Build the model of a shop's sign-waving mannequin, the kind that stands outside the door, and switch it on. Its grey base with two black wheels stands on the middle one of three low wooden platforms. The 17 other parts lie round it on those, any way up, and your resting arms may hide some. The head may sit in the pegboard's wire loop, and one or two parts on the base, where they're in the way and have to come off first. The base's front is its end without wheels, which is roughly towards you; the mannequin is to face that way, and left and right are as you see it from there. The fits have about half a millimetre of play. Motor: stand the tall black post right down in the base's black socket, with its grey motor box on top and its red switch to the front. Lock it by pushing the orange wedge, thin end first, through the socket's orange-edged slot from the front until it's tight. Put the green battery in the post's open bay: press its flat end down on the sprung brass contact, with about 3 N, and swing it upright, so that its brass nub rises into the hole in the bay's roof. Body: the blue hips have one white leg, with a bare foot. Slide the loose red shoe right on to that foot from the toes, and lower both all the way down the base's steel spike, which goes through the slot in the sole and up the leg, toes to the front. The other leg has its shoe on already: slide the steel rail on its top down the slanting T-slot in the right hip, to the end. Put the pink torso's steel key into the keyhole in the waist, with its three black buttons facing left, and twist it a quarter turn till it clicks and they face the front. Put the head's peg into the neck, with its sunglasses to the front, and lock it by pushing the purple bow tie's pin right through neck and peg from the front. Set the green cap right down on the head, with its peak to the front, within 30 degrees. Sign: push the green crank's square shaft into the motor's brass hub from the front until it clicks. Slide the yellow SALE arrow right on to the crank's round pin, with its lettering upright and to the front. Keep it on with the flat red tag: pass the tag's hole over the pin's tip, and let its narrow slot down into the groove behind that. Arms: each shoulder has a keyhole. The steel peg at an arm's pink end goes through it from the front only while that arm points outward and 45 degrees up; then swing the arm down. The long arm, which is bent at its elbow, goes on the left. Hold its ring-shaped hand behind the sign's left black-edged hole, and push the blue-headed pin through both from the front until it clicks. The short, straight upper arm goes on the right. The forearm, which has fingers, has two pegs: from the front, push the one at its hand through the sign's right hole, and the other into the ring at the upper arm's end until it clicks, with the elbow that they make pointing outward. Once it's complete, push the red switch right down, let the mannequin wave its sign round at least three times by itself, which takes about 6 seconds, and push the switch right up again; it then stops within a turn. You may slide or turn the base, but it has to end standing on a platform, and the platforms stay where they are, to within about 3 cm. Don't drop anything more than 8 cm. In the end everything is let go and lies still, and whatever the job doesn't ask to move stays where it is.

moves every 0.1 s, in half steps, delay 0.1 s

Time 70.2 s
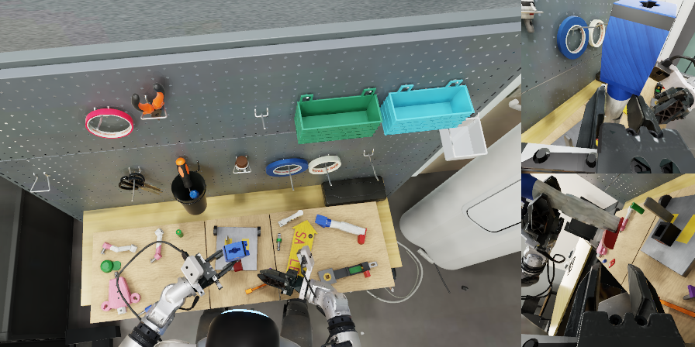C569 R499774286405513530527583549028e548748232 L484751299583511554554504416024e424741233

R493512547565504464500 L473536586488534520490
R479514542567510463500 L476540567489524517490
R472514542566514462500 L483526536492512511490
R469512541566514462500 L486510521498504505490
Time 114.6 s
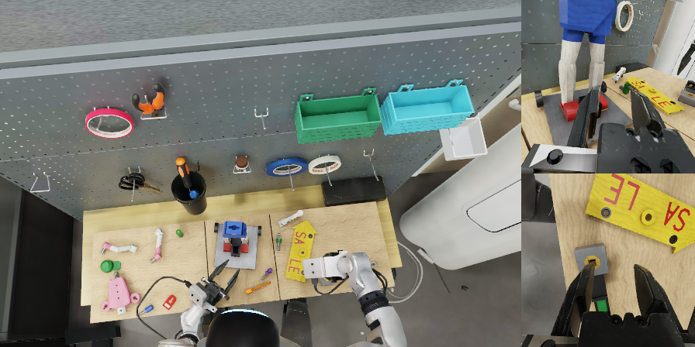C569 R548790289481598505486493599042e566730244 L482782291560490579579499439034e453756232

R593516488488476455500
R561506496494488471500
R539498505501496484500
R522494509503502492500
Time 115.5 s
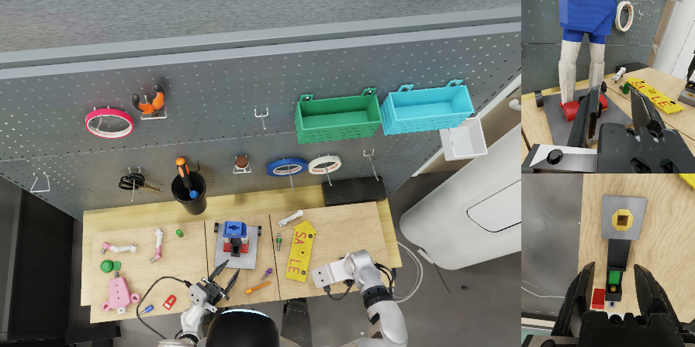C569 R557794286499600497474503597042e566728247 L482782291560490579579499439034e453756232

R516492514504502495500
R516492514504504495500
R516492514504504495500
R516490514504504495500
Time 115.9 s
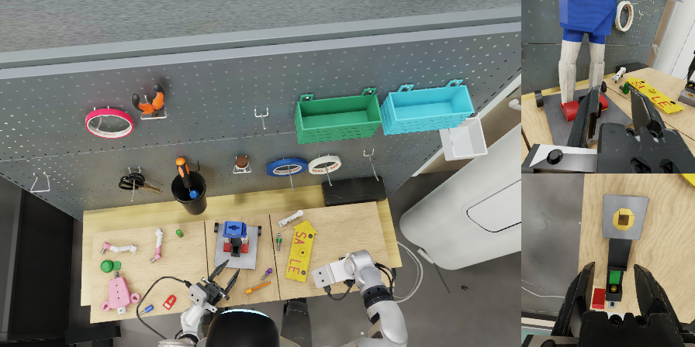C569 R558794286499600496474503596042e566728247 L482782291560490579579499439034e453756232

R515490515504504495500
R514492513504504495500
R515492515507504496500
R514492513505502497500
R514492513504502495500
R515492512504504495500
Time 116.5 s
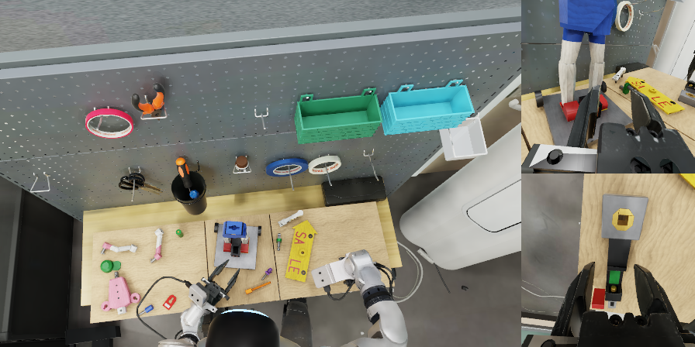C569 R557794286499600497473503596042e566728247 L482782291560490579579499439034e453756232

R516492514504504495500
R516492514504504495500
R515492512504504495500
R515492512504504495500
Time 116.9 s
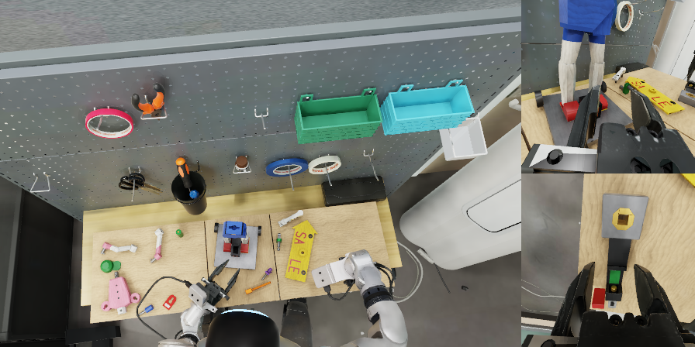C569 R558794286499600497474503597042e566728247 L482782291560490579579499439034e453756232

R514490513504504495500
R515492512504502495500
R515492512504502495500
R515492512505502497500
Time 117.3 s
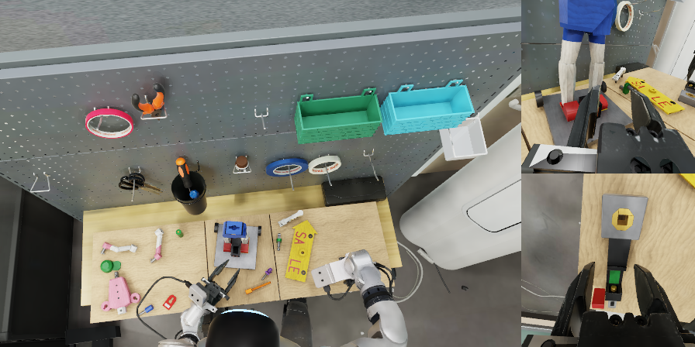C569 R557793286499600497474503596042e566728247 L482782291560490579579499439034e453756232

R516492514504504495500
R516492514504504495500
R518492513504504495500
R516492514504504495500
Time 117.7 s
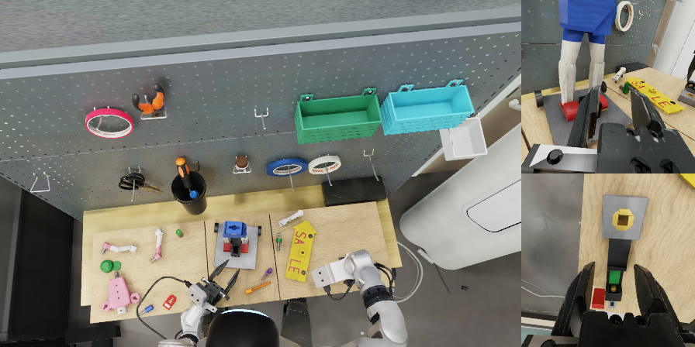C569 R557794286499600496474503596042e566728247 L482782291560490579579499439034e453756232

R516492514504504495500
R516492514504504495500
R516492514505504497500
R514492513505504497500
R514490513505504497500
R515490515504504495500
R516492514504504495500
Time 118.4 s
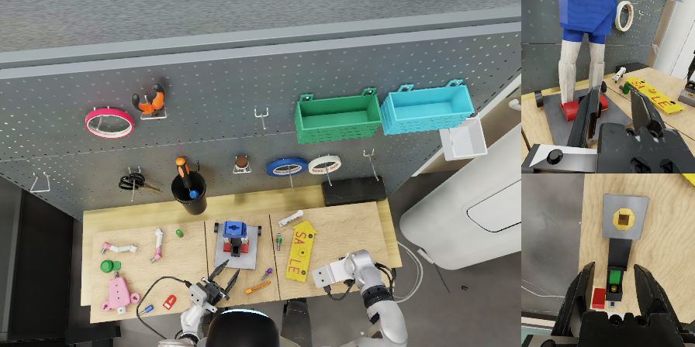C569 R557794286499600496474503596042e566728247 L482782291560490579579499439034e453756232

R516492514504504495500
R515492512504504495500
R514492513505504497500
R514508513505504497500
R514522513504502495500
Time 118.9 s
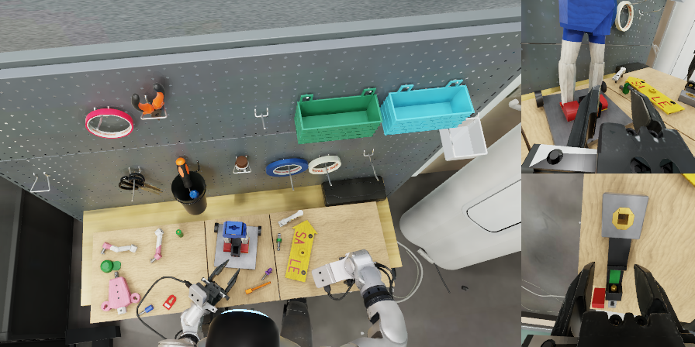C569 R557794286499600497474503597042e566729247 L482782291560490579579499439034e453756232

R515528512504502495500
R519522515505502493500
R521514514506504495500
R518512513504504495500
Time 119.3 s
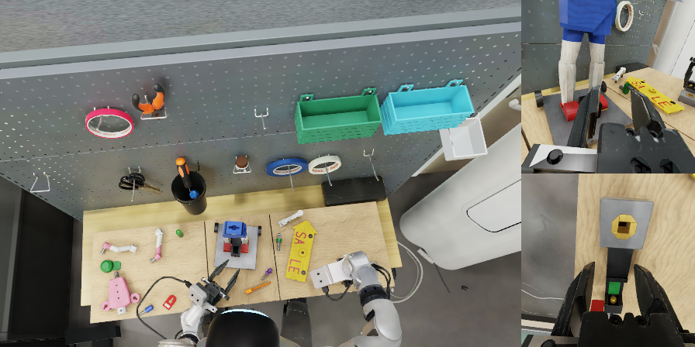C569 R557799286499600497474503596042e564731248 L482782291560490579579499439034e453756232

R518510513504504495500
R515510512504502495500
R518510513503502494500
R517510511503502494500
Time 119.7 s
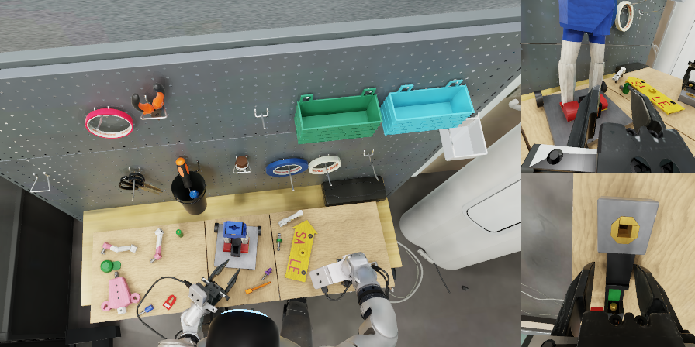C569 R557802286499600497474503597042e562732249 L482782291560490579579499439034e453756232

R517504511504502495500
R519498510504502495500
R517496511504502495500
R517496511504504495500
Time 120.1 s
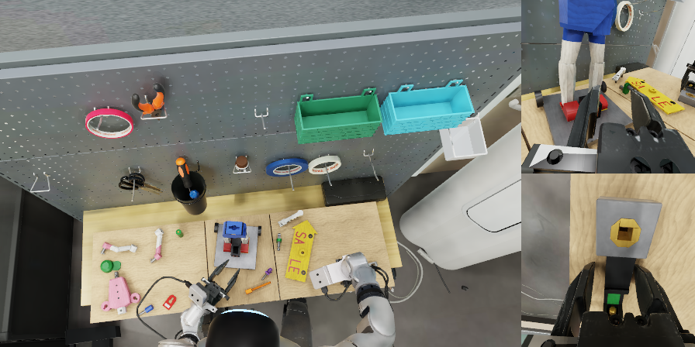C569 R557803286499600497473503596042e561733250 L482782291560490579579499439034e453756232

R514496511504504495500
R514496511504504495500
R514496511504504495500
R515496508
